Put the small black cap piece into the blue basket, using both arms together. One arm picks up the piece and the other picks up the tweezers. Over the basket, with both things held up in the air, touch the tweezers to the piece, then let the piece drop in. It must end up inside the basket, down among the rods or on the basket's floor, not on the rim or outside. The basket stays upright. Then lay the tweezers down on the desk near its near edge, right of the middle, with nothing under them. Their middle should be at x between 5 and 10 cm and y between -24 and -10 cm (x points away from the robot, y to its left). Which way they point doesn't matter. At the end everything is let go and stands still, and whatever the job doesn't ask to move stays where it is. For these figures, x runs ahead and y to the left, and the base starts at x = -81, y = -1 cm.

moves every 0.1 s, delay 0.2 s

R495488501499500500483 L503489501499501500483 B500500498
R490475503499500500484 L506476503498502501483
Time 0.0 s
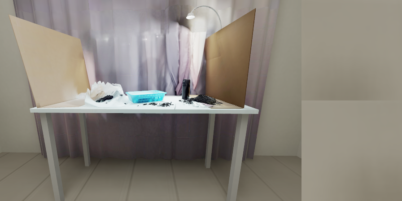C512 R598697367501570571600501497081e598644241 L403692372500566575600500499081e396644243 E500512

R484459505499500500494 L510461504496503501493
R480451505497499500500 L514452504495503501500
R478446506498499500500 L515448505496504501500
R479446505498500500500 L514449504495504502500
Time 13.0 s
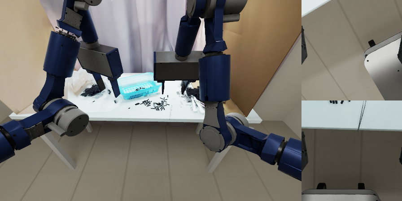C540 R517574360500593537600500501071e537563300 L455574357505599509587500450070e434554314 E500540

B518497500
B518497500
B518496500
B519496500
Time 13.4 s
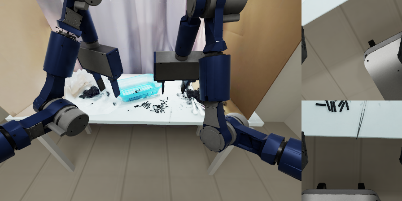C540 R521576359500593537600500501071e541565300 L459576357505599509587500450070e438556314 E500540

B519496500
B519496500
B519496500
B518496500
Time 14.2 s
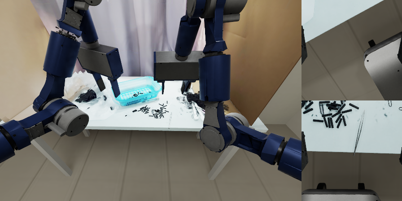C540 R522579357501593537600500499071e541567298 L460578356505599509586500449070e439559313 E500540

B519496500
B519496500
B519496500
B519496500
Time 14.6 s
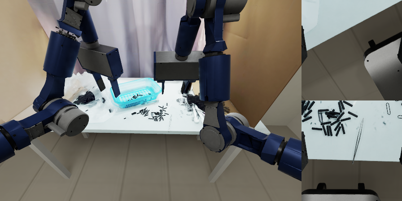C540 R521579356500593537600500501071e541567297 L459579354505599509587500450070e438559311 E500540

B519497500
B518497500
B518497500
B518496500
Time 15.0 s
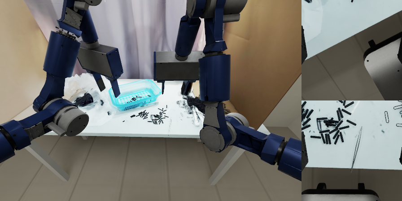C542 R522581355500593537600500500071e542570296 L460581354505599509586500449070e439561310 E500540

B519496500
B519496500
B519496500
B519496500
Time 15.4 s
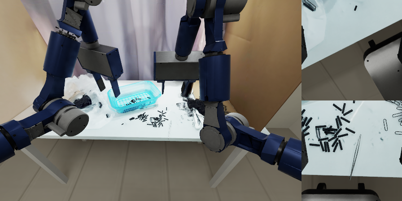C539 R521575360500593537600500501071e541564301 L459575358505599509587500451070e438556314 E500540

B519496500
B519497500
B518497500
B518497500
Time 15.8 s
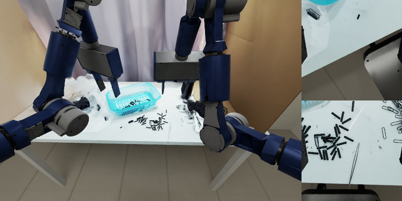C540 R522577357500593537600500501071e542566298 L460577355505599509587500450070e439558311 E500540

B518496500
B519496500
B514497500
B509498500
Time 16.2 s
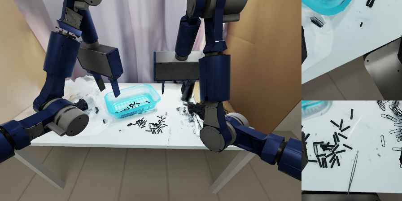C539 R520574359501593537600500499071e539563299 L458574358505599509586500449070e436554314 E500540

hold
hold
hold
hold
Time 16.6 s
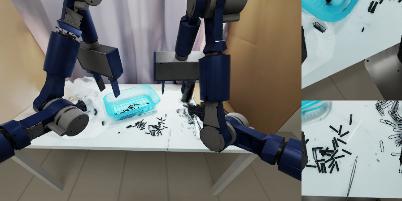C539 R525575355500593537600500501071e545565296 L464575353505599509587500450070e443556309 E500540

R501505497501501500460 L500505498499502501460
R501510494502502500460 L500511496499503501460
R500512493503502500475 L501514495499503501476
R500512493503502500489 L501514495499503501489
R500509495502502500495 L500509497499503500495
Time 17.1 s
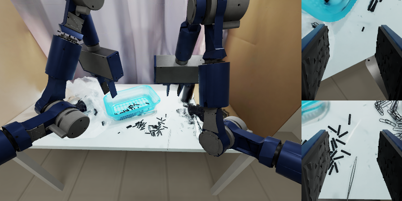C539 R526579353501591541600500498027e545569294 L464579352505600508585500447027e443559309 E500540

R500509496502502499500 L500509497499503500500
R500511495503502499500 L500512496499503501500
R500512494504501500500 L500514496499503501500
R500513493504501500500 L500514496499503501500
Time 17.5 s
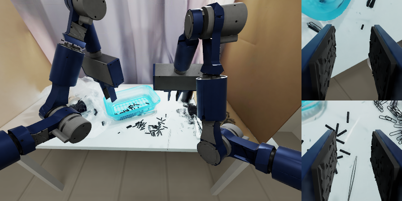C539 R526582351503590544600499496024e545575292 L464583350504600507583500444024e443563308 E500540

R500513493503502499500 L501514496499503501500
R501513494503502499500 L500514496499503501500
R501512494504502500500 L500513496499503501500
R500508496 L500508497
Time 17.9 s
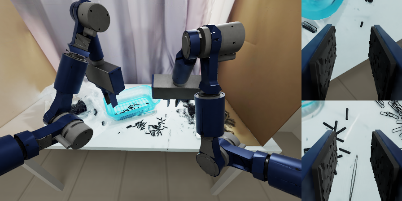C539 R526588348504587548600499493024e546582290 L464588349503600505580500440024e443568308 E500540

R500509496502501499500 L500509497499502501500e493507501
R500511496503502499500 L500512497499504501500e492509501
R501513495503502500500 L500514497499504501500
R501513495503502500500 L500514497499503500500
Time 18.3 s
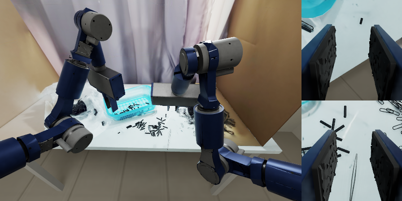C539 R526592346506585553600499490024e547589287 L464594347502600504577501436024e442572308 E500540

R500513495503502499500 L500514497499503500500
R500513495504502499500 L500514496499503501500
R500513495504502500500 L500514496499504501500
R500509497 L500509498
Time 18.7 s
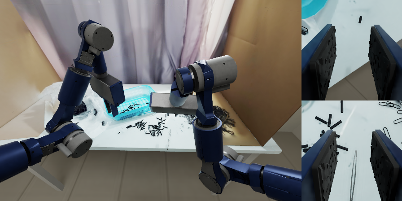C539 R526597344508582556599499487024e549595284 L464599346501600502574501433024e441576307 E500540

R500509497502501499500 L500509499499502501500
R501511497503502499500 L500512498499503501500
R501513497503502499500 L500514498499503501500
R500514497503502500500 L500514498499503501500e491508501
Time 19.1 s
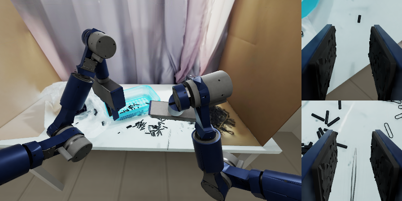C539 R526602343510580560599499484024e551601281 L464604345500600501571501430024e439580306 E500540

R500514496504502500500 L500514497499503501500e489508501
R501513496504502499500 L500514497499503501500
R501513497503501499500 L500513498499503501500
R500509498 L500509499
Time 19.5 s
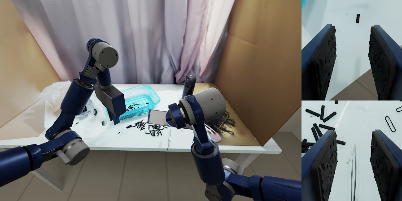C539 R526607342512576563598499482024e554606278 L464609344499600500568501427024e437583306 E500540

R500508498502501500500 L500508499499502500500
R500508499 L500509499
R500509499502501499500 L500509499499502501500
R500508499 L500508499e492503501
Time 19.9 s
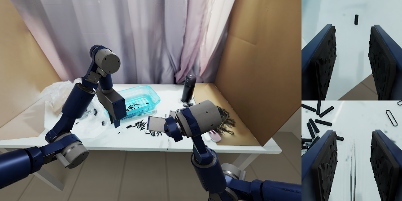C539 R526611341513575565598500480024e556609276 L464613344498600499566500425024e436586305 E500540

R501508499501501500500 L500507500500502500500e491502502
R501507499502501500500 L499507500
R500506499 L500506499
R500505499 L500505499499501501500
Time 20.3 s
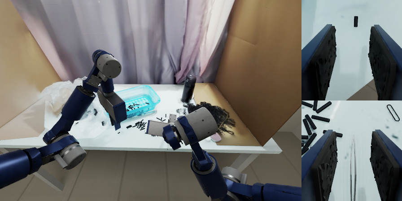C539 R526614341514573567598500479024e558612274 L464617343498600498564500423024e434587305 E500540

R500504500501501500500 L500505500
R500504500 L500504500
R500503499 L500503500500501500500
R500503500 L500503500e493500502
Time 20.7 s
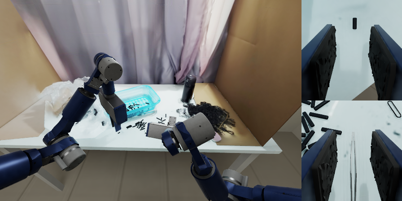C539 R526616340515572568598501478024e559613273 L464619343497600497563500422024e433588305 E500540

R500503500 L500503500e492500502
R500504500 L499504500
R500504500 L500504500
R500504500 L500504499
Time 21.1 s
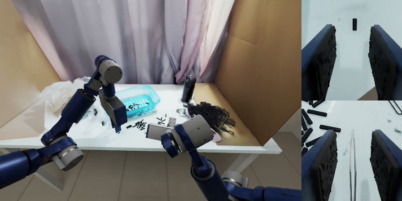C539 R526618340515572568598501478024e560614272 L464620343497600498562500422024e431589305 E500540

R500504500 L500504499
R500504499 L500504500
R500504499 L500504500
R501503500 L500503500
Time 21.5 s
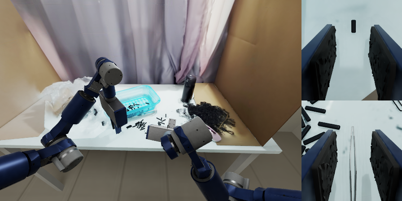C539 R526620340515572568598500478024e560615271 L465622343497600497562500422024e431590305 E500540

hold
hold
hold
hold
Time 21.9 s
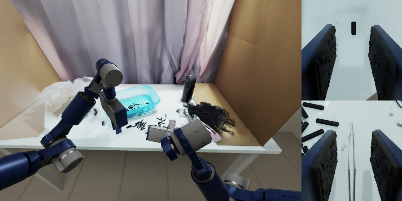C539 R527620340515572568598500478024e561616271 L465623343497600497562500422024e430590305 E500540

R499502500 L499501499
R499503500501500499500 L498502498
R499504500 L498503498
R499504500 L498503498500499500500
R500504499 L498503498
R500504499 L498503498500499499500
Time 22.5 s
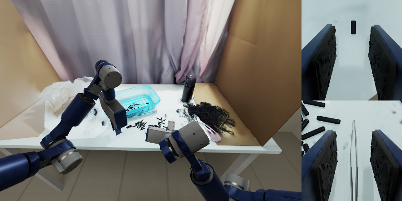C539 R526622340516571569598500478024e561616270 L464624342497600498563500422024e430592304 E500540

R500502500 L499502499
R500502500 L500502500
R500503500 L500502500
R500504500 L500503500
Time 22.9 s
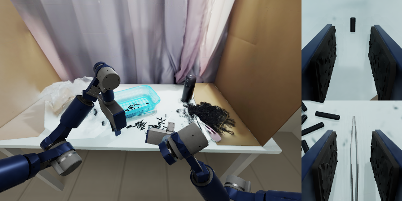C539 R526623340516571569598500478024e562617270 L463625342498600498563499423024e429593304 E500540

R500503500 L500503500e494499502
R500503500 L500503500e494499502
R500503500 L499503500
R500502500 L500502500
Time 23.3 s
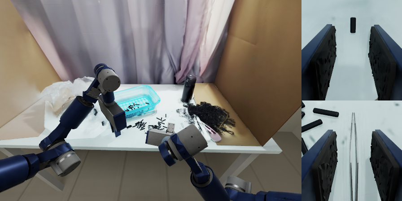C539 R526625340516571569598500478024e563618269 L463626342498600497564499423024e428593304 E500540

R500503500 L500503500
R500504500 L500504500
R500503500 L500503500
R500500500 L500500500
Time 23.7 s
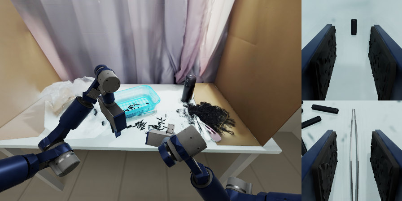C539 R526626340516571569598500478024e563618269 L463628342498600497564499423024e427594304 E500540

L500500500
hold
R500499499
R500498499
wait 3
L500501500
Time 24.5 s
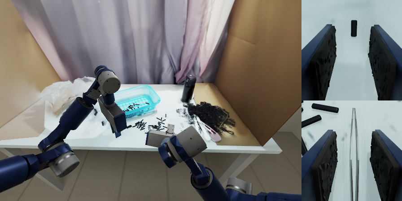C539 R526626340516571569598500478024e563618269 L463628342498600498564499423024e427594304 E500540

L500503500
L500504500
L500500500
L500500500
L500500500
L500499499
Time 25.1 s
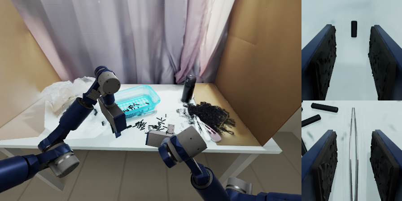C539 R526626340516571569598500478024e563618269 L463628342498600498563500422024e427594303 E500540

L500499499
hold
R500500500500500500475 L500500500500500500476
R500500500500500500475 L500500500500500500476
R500500500500500500494
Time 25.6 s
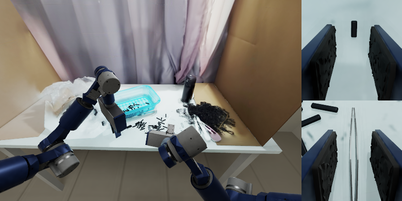C539 R526626340516571569598500478006e563618269 L463628342498600498563499423003e427594303 E500540

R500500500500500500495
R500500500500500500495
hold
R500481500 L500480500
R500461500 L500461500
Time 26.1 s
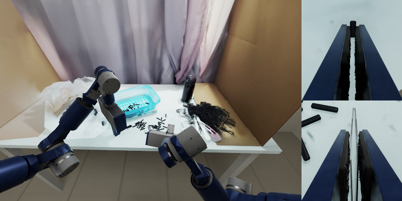C539 R526626340516571569598500478006e562617270 L463628342498600498563499423003e428593304 E500540

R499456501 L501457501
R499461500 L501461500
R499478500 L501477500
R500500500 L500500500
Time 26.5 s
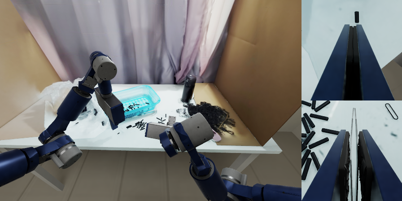C539 R526611340516571568598499478006e558612274 L463613342498600498564500423000e430587307 E500540

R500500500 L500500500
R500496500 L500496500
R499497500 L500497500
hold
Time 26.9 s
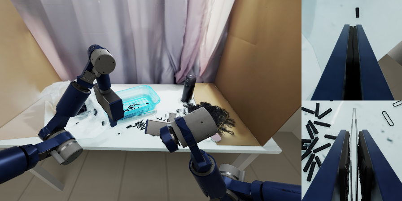C539 R526609340516571569598499478006e556609275 L463611342498600498564500423000e431584307 E500540

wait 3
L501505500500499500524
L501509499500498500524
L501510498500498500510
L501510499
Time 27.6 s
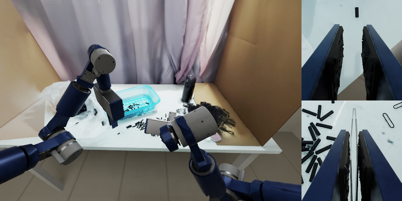C539 R526609340516571569598499478005e556609276 L463613341498600497565499424023e431585307 E500540

L501509499
L501508499500499500500e492503501
L501507499e491502501
L500506499500499501500
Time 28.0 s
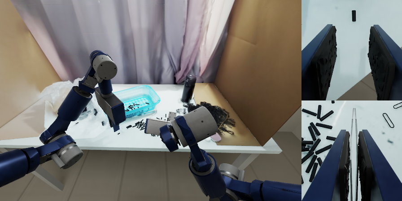C539 R526609340516571569598499478005e556609276 L464617341498600498566500425023e430587306 E500540

L500506499
L500505499
L500504499500499500500
L501504499
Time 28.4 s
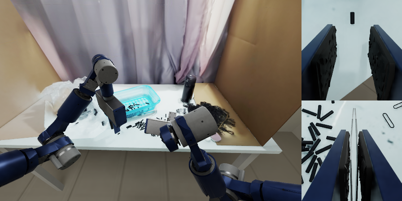C539 R526609340516571569598499478005e556609276 L464619340497600498566500425023e429588306 E500540

L501504500
L500504500e493500502
L500504500e492500502
L499504500500499500500
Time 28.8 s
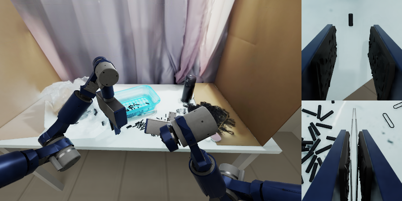C539 R526609340516571569598499478005e556609276 L464621340497600498567500426023e428589306 E500540

L500504500
L500504499
L500504499
L500504500
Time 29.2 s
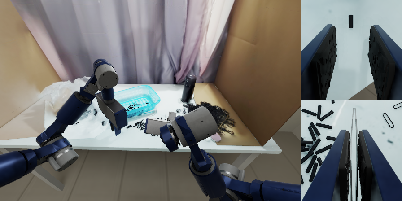C539 R526609340516571569598499478005e556609276 L464622340497600498568500426023e426590306 E500540

L500504500
hold
hold
hold
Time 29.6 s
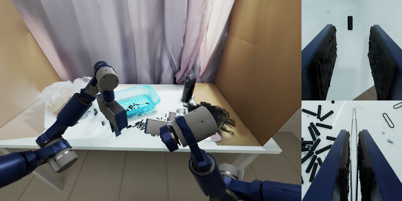C539 R526609340516571569598499478005e556609276 L464624340497600498568500427023e426591306 E500540

hold
L500501500500499500500
L499503501
L499504501500499500500
L499503501
L499503500
L500503500
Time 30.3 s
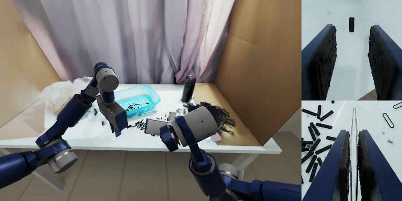C539 R526609340516571569598499478005e556609276 L464625340498600498569500427023e426592305 E500540

L500504500
L500504500
L500504500
L500503500
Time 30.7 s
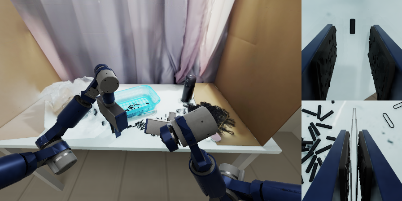C539 R526609340516571569598499478005e556609276 L464626340497600498569500428023e425592305 E500540

L500503500
L500504500
L500503500
L500503500
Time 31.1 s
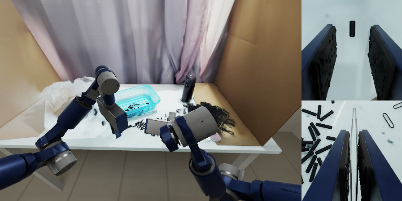C539 R526609340516571569598499478005e556609276 L464628340498600498569500428023e425593305 E500540

L500503500
L500500500
L500500500
L500500500
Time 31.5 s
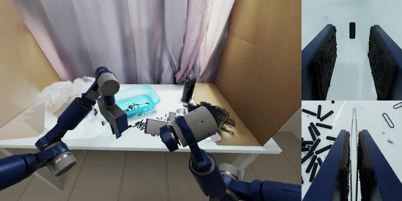C539 R526609340516571569598499478005e556609276 L464628341498600498568500427023e425594304 E500540

L500499500
L500498499
hold
L500500500500500500489
L500502500500500500489
L500502500500500500483
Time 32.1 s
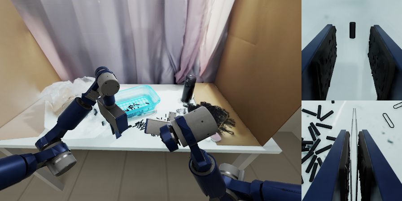C539 R526609340516571569598499478005e556609276 L464628340498600498569500427017e425594304 E500540

L500500500500500500486
hold
hold
hold
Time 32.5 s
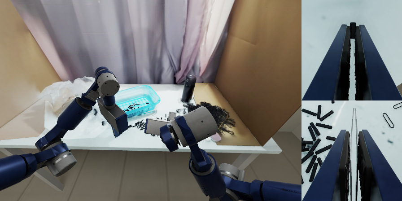C539 R526609340516571569598499478005e556609276 L464628340498600498569500427003e425593305 E500540

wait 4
L500493500
L500487500
L500476500
L500467500
L501465500
L501466500
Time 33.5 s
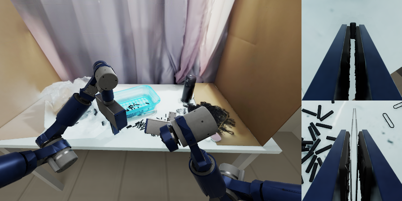C539 R526609340516571569598499478005e556609276 L463618340497600498569500428003e427588307 E500540

L501480500
L501493501
Le496497502
hold
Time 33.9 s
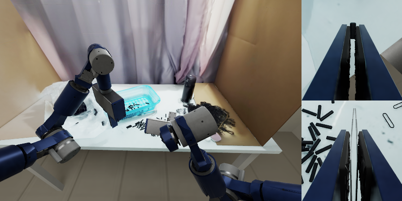C539 R526609340516571569598499478005e556609276 L464611341498600498569500428003e429583308 E500540

hold
hold
hold
R496491503500495500495 L500495503501501497498
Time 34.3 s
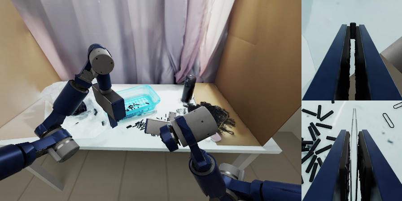C539 R526608340515571569598499479005e556608276 L464610341498600498569500427003e427582309 E500540

R493483506500490500495 L501489506502501494498
R491486509500491500495 L500490508503501494498
R490492509500493500495 L500495509502501495498
R490495509500493500495 L500497510502501496498
R490495509500493501495 L501496510502501496498
